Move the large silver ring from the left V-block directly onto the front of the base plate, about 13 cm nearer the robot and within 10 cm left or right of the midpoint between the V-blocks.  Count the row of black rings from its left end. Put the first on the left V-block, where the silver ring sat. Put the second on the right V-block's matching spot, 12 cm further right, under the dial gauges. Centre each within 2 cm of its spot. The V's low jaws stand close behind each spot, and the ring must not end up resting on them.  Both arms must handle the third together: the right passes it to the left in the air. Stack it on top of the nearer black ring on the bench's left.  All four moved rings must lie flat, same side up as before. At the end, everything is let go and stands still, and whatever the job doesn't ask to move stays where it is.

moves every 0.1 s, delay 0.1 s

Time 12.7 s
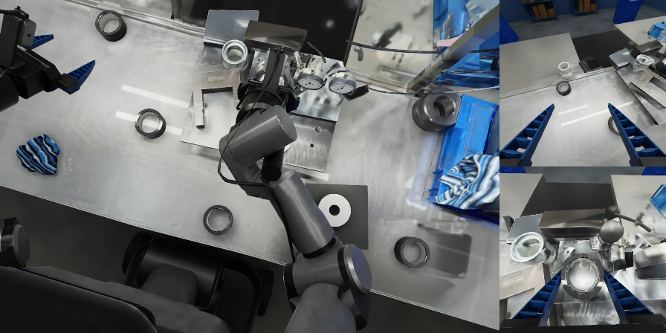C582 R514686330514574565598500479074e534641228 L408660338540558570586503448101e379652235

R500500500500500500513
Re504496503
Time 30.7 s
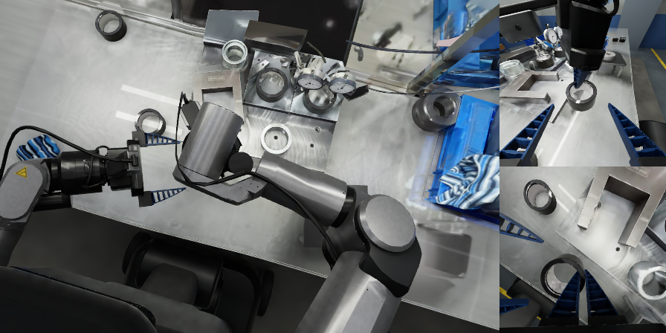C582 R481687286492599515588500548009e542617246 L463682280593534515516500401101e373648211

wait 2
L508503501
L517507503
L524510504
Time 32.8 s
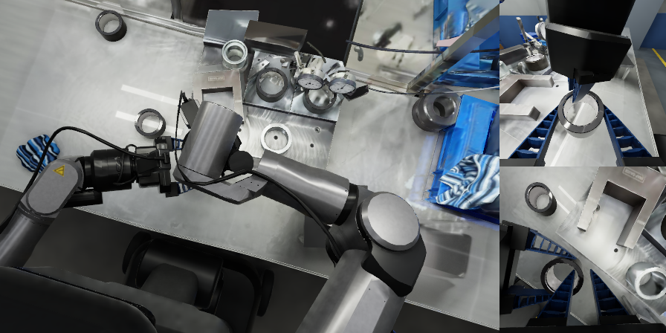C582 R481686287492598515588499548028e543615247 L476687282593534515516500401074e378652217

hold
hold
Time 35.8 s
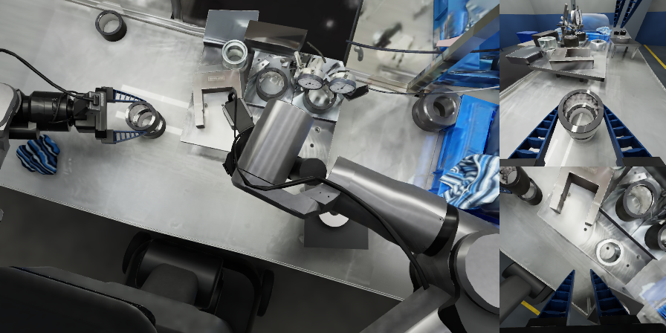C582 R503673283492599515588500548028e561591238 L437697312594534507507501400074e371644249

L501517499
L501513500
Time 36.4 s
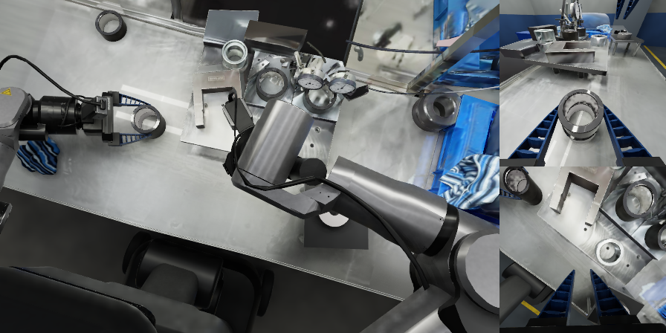C582 R503673283492599515588500548028e561591238 L438702312594533507507500400074e374644252

L498501501
L498501500
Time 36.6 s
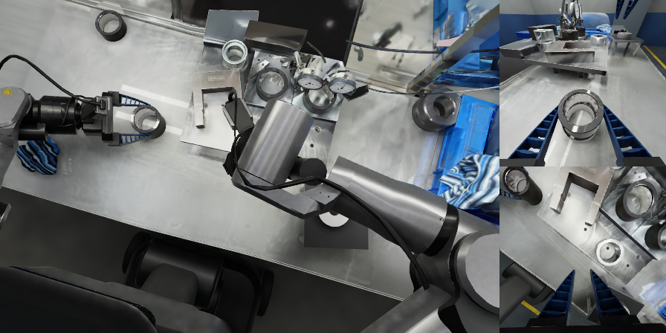C582 R503673283492599515588500548028e561591238 L437702312594533507507500400074e374644252

hold
hold
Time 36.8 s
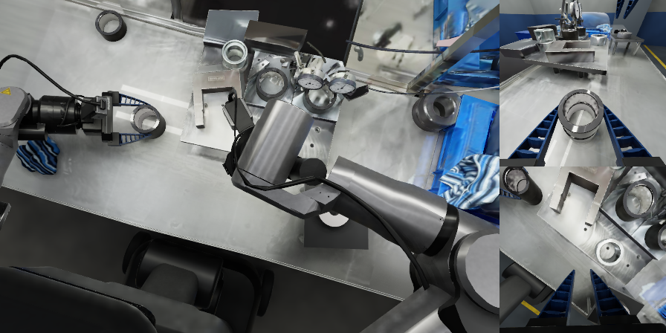C582 R503673283492599515588500548028e561591238 L437702312594534507507500400074e374644252

hold
L499500500500500500523
L499500500500500500523
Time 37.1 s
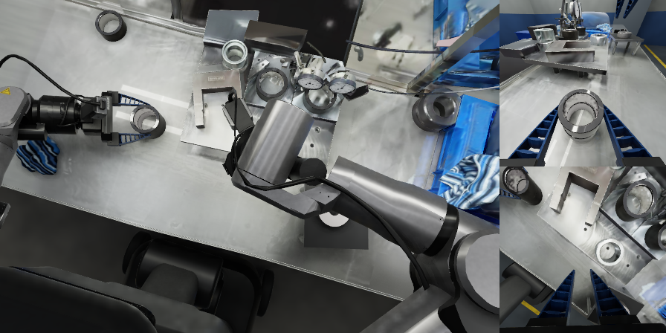C582 R503673283492599515588500548028e561591238 L437702312594534507507500400075e374643252

L500500500500500500519
hold
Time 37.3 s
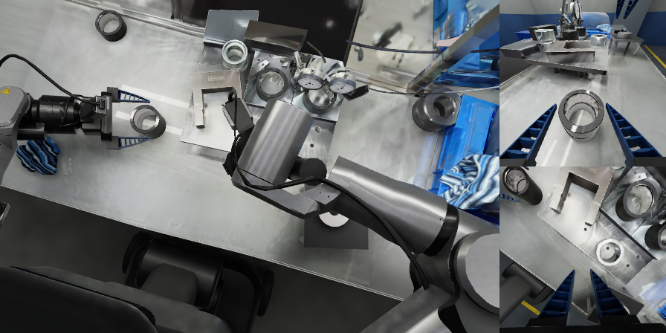C582 R503673283492599515588500548028e561591238 L437702312594534507507500400094e374643252

L490495499
L479490498e482490499
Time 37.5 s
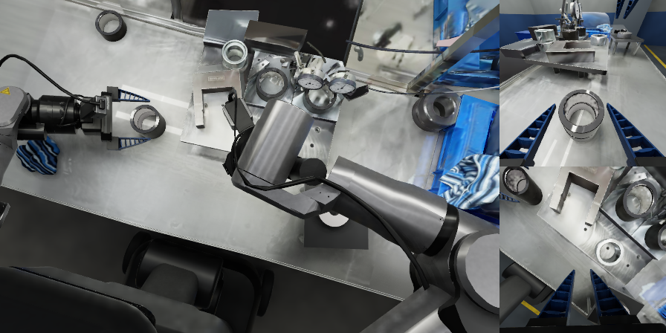C582 R503673283492599515588500548028e561591238 L437702312594534507507500400096e373643252

L469480498e473485495
L464475496
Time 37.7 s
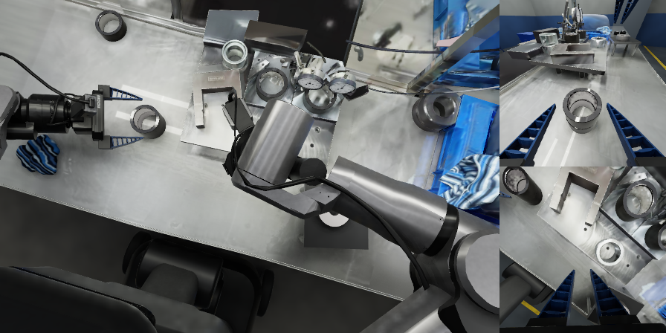C582 R503673283492599515588500548028e561591238 L431698312594533507508500400096e369641251

L472477497
L480483499
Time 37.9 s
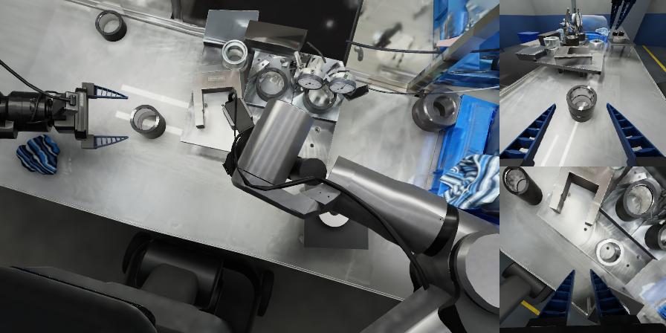C582 R503673283492599515588500548028e561591238 L424693311594534507507500400096e363638250

L491492498
L497498500e495495501
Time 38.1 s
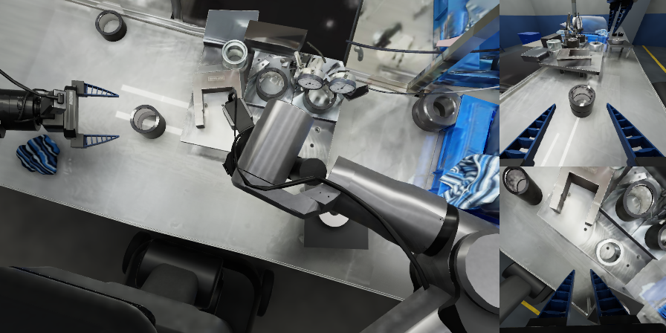C582 R503673283492599515588500548028e561591238 L421690311594534507507500400096e361636249

Le497496501
hold
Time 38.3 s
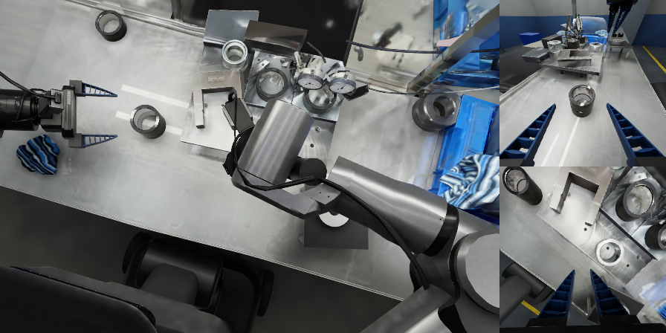C582 R503673283492599515588500548028e561591238 L421690311594533507507500400096e360636249

hold
hold
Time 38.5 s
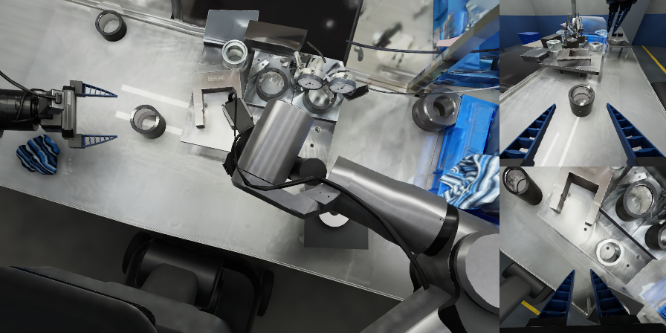C582 R503673283492599515588500548028e561591238 L421690311594534507507500400096e360635249

hold
hold
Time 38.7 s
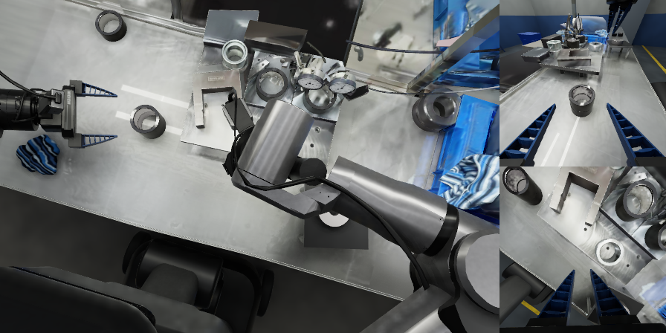C582 R503673283492599515588500548028e561591238 L421690311594534507507500400096e360635249

hold
hold
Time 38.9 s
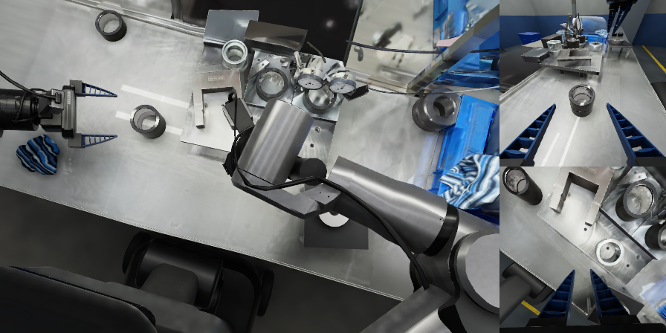C582 R503673283492599515588500548028e561591238 L421690311594534507507500400096e360635249

hold
hold
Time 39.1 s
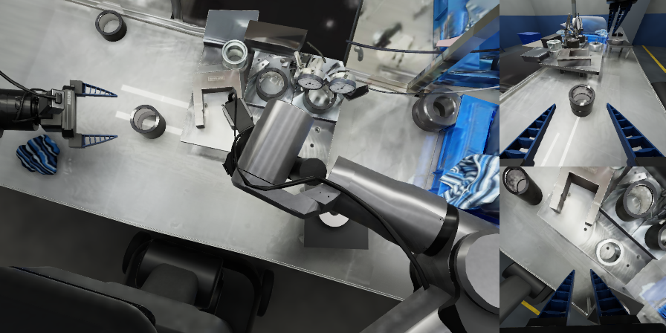C582 R503673283492599515588500548028e561591238 L421690311594534507507500400096e360635249

hold
hold
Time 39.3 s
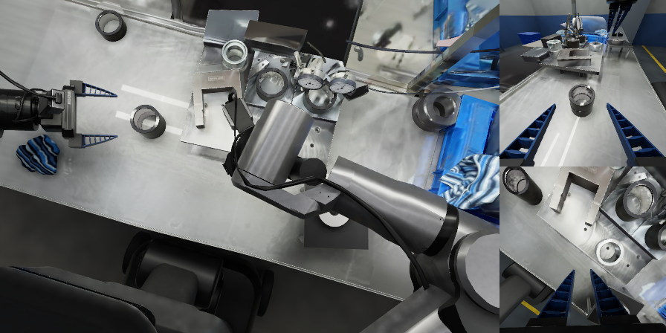C582 R503673283492599515588500548028e561591238 L421690311594534507507500400096e360635249

hold
hold
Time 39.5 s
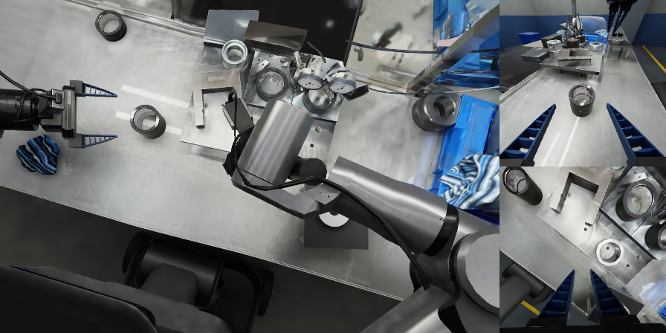C582 R503673283492599515588500548028e561591238 L421690311594534507507500400096e360635249

done
